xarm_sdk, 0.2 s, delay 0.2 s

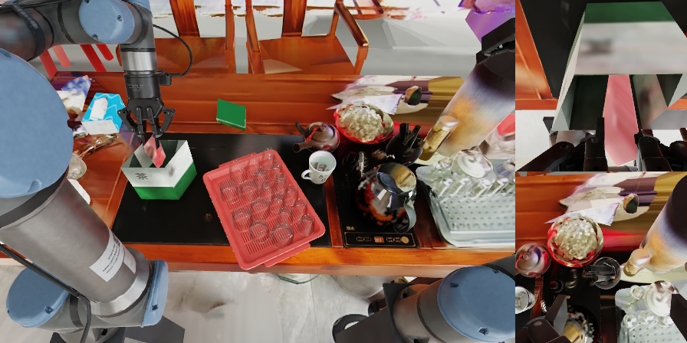R 380 -444 422, 48 1 -88, -1 -100 -1, 87. L 354 279 195, -53 0 -85, 1 -100 0, 22. Camera -113 -4 753, 57 2 -82, 3 -100 -1
right.set_servo_cartesian([379.8, -443.7, 422.2, -179.0, -28.7, -1.2])
right.set_gripper_position(845)
left.set_servo_cartesian([354.0, 279.2, 194.7, -179.9, 32.3, 0.6])
left.set_gripper_position(216)

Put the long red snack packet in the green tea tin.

left.set_servo_cartesian([353.3, 279.0, 158.0, -179.9, 32.4, 0.6])
left.set_gripper_position(0)
